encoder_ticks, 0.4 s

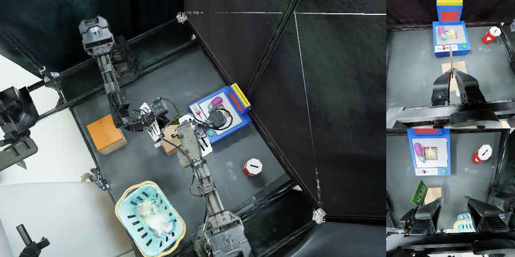R joints -10 2 -8 -15 92 80, 115 -102 277, 28 0 -96, 0 -100 -1, 51. L joints -12 15 0 46 82 -111, 59 40 198, 72 -11 -69, -7 -99 8, 4. Camera -33 -301 1193, 15 26 -95, 86 -50 0
1933,2069,1960,1873,3094,2959,51,1907,2213,2052,2574,2981,787,4

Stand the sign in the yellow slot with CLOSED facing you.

1943,2169,1845,1872,3111,2963,50,1874,2320,2008,2710,3092,721,0
